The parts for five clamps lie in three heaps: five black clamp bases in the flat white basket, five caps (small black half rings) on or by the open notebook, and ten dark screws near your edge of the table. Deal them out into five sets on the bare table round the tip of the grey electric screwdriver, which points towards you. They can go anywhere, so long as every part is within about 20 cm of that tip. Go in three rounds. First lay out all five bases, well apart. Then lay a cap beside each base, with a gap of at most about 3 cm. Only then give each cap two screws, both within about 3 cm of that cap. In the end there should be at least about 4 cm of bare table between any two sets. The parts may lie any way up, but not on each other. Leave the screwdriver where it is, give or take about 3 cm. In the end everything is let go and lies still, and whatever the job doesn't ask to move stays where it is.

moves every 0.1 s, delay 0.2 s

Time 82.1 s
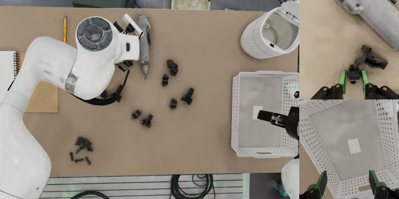C594 R609674224500600500595500470083e606567111 L484702275500600500573500431030e430605171

L488474471500500500487
L483491456
L478504443
L476501440
L474499437
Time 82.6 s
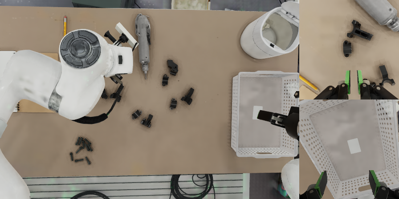C594 R609674224500600500595500470083e606567111 L478691262499600499573500431014e424591160

L475500437
L476502438
L476501439
L476500439
L476500438501501499500
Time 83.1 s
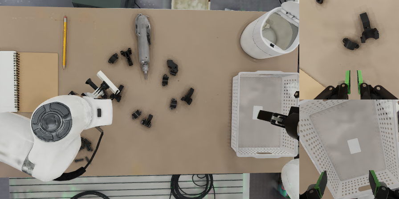C594 R609674224500600500595500470083e606567111 L465690231499600499573500431014e413574136

L476500438
L475500438
L478500447
L482500455
L490501473
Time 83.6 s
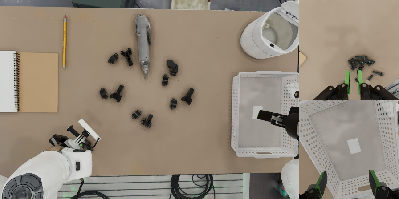C594 R609674224500600500595500470083e606567111 L452690199500600500572500431014e400568110

L495501486
L500501497
L500501498
hold
hold
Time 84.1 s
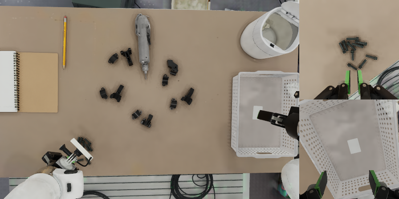C594 R609674224500600500595500470083e606567111 L448690189500600500572500431014e394569099

L504507503
L507514508
L508524510
L506527509
L502523504
L500518502
L499510500
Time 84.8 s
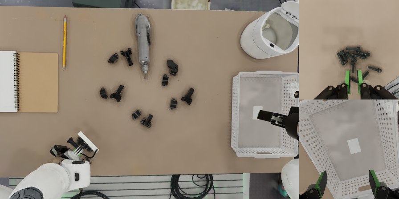C594 R609674224500600500595500470083e606567111 L451700192500600500572500431014e399568107

L500505501
L500502500500500500486
L499502501500500500486
L499503500500500500489
L500502500
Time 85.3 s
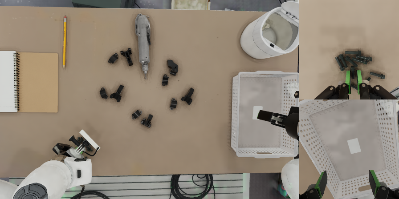C594 R609674224500600500595500470083e606567111 L451703193500600500572500431008e401568110

L500497500
L500492500
L500476500
L499462499
L499467498
L499481498
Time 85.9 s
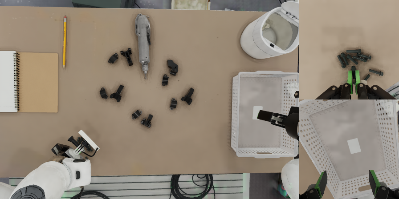C594 R609674224500600500595500470083e606567111 L451697193500600500572500431004e399568108

L500496500
L500497500
L500498500
hold
L503499502
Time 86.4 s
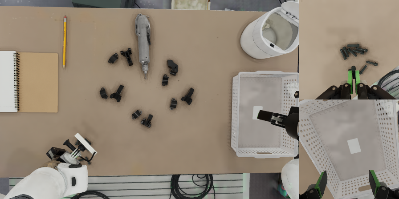C594 R609674224500600500595500470083e606567111 L451691193500600500572500431004e397568103

L505499505
L518499517500501500496
L530499528500502500496
L543500540499503501496
L546500545499503501496
L548498547500503501496
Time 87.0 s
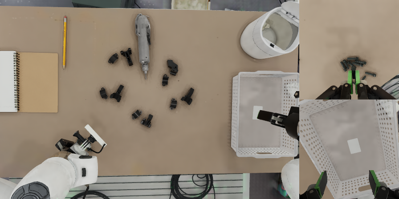C594 R609674224500600500595500470083e606567111 L460690201501600500570500429004e402569112

L547498545500503501496
L547498545500503501496
L547498546500503501496
L547498546500503501496
L547498546500503501496
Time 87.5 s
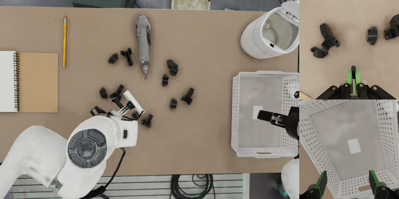C594 R609674224500600500595500470083e606567111 L485691224500600500566500425004e418576138

L547498547500503500496
L547497547500503500496
L544497543499503501496
L542497541499503502496
L529502529
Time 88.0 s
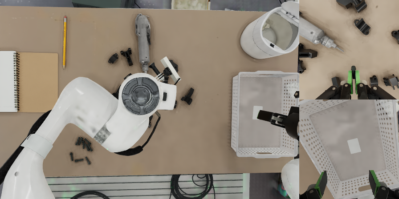C594 R609674224500600500595500470083e606567111 L509691248501600500561500421004e433594158

L518506520
L506514509
L501520504
L499522501
L500518501
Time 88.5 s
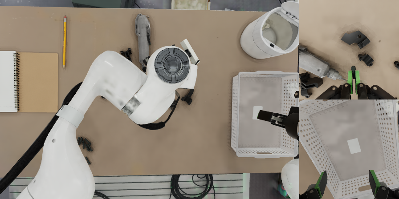C594 R609674224500600500595500470083e606567111 L520697258500600499559499420004e443614168

L499508501
L499502501
L499500501501500500514
L499500501501500500511
L499500501501500500510
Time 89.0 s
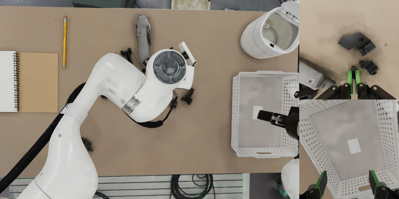C594 R609674224500600500595500470083e606567111 L521703258500600499559499420005e444615169

hold
hold
hold
hold
L500493500
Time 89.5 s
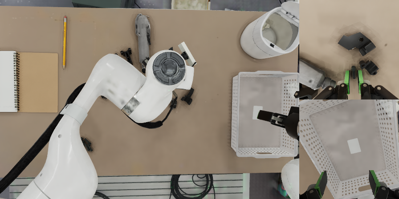C594 R609674224500600500595500470083e606567111 L520703258500600500559500419015e443614169

L500486500
L499471498
L497460495499501500500
L486471483499503500500
L477488472499505500500
L465501460500507499500
L460499454500509498500
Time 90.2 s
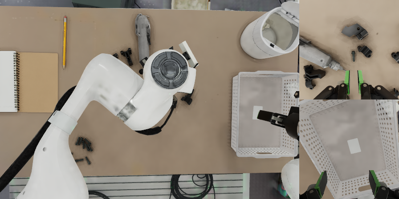C594 R609674224500600500595500470083e606567111 L516691255499600500557500418015e439605164

L455497449500509499500
L455499450500509499500
L457500451500509499500
L457499452500509499500
L457498452500509499500
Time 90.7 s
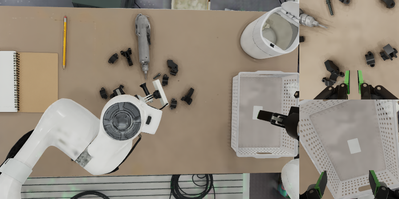C594 R609674224500600500595500470083e606567111 L494691231499600500543500410015e423581146

L458498451500509499500
L458499452500509499500
L457499452501508499500
L457499453501508499500
L457499452500509499500
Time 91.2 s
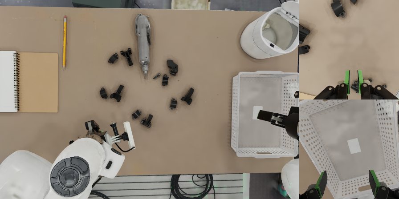C594 R609674224500600500595500470083e606567111 L471691207499600500528500404015e409570122

L463498459500508499500
L470498465500507499500
L483498479500504499500
L492498489
L500498498
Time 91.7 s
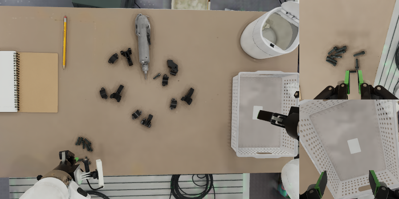C594 R609674224500600500595500470083e606567111 L451691186499600501514501401015e395569097

hold
L502498500
L502498500
hold
hold
hold
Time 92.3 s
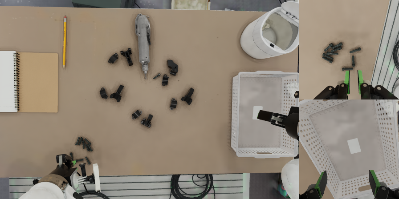C594 R609674224500600500595500470083e606567111 L450690184500600500514500401015e394570095

hold
L505507501
L509514502500498500500
L510524503
L507527502
L502523501
L500518501
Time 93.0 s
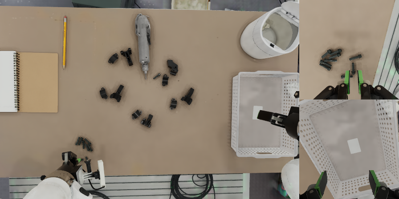C594 R609674224500600500595500470083e606567111 L453697185500600500515500401015e397569100

L500510501
L500506501
L500502501500499500485
L500502501500499500485
L500502500500500501487
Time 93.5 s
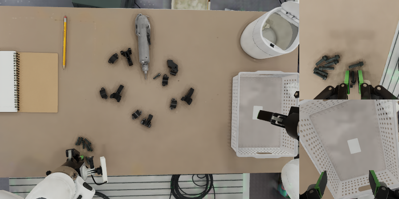C594 R609674224500600500595500470083e606567111 L453703185500600500516500401014e400568105

L500502500500500501495
L500497500
L500492500
L500476500
L499463500
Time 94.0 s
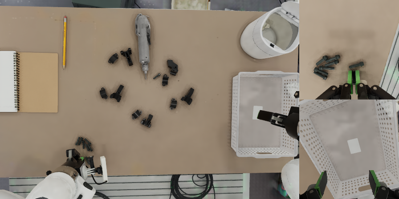C594 R609674224500600500595500470083e606567111 L453702185500600500516500401004e399568104

L499469499
L499483499
L500497500
hold
hold
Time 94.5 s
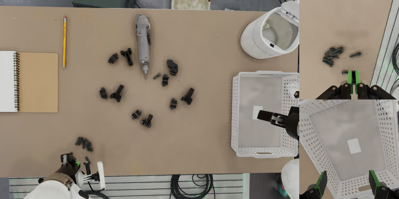C594 R609674224500600500595500470083e606567111 L453691185500600500516500401004e395569096

hold
hold
L504498503
L507497506
L522498520500497500496
L535500532500494500496
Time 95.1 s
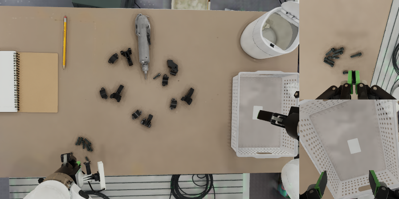C594 R609674224500600500595500470083e606567111 L454690185500600500516500401004e396569099

L549502544500493500496
L551502549500493501496
L552500550500493501496
L552499549500493501496
L552499549500493501496
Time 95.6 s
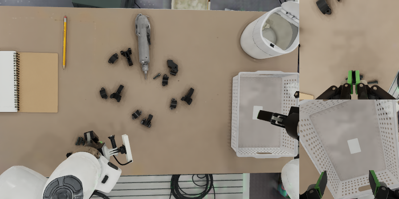C594 R609674224500600500595500470083e606567111 L475690204501600500527500404004e409570120

L552500549500492501496
L553500548499492501496
L553500549500493501496
L551499549500493501496
L550500548500493501496
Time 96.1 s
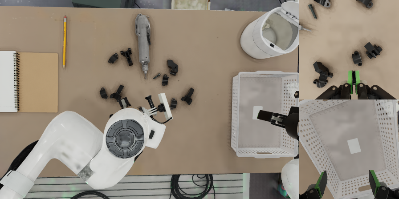C594 R609674224500600500595500470083e606567111 L502690229501600500540500408004e425582146

L539504538499494501496
L530507529500496501496
L514517515
L505525506
L499528501
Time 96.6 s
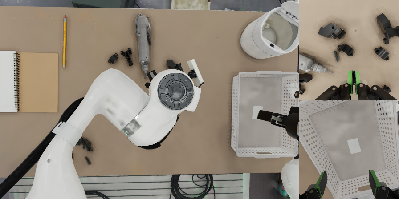C594 R609674224500600500595500470083e606567111 L523693248500600500548500412004e440603163

L500523502
L500513502
L500507502
L500502501500499500514
L500501501500499500511
